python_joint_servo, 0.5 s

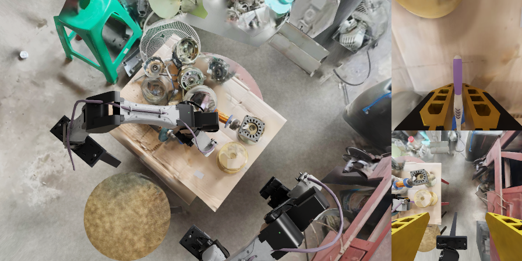R joints -13 77 97 -83 -6 -11, 276 -355 294, 45 1 -89, 1 -100 -1, 94. L joints -47 122 89 -50 6 47, 278 -15 17, 1 -15 -99, -100 8 -2, 11. Camera 90 -172 1304, 16 13 -98, 63 -77 0
right.servo_j([-0.222, 1.348, 1.686, -1.453, -0.099, -0.197])
right.gripper.move(0.094)
left.servo_j([-0.826, 2.132, 1.558, -0.880, 0.104, 0.823])
left.gripper.move(0.011)

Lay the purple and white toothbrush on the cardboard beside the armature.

left.servo_j([-0.838, 1.932, 1.629, -1.114, 0.095, 0.796])
left.gripper.move(0.000)
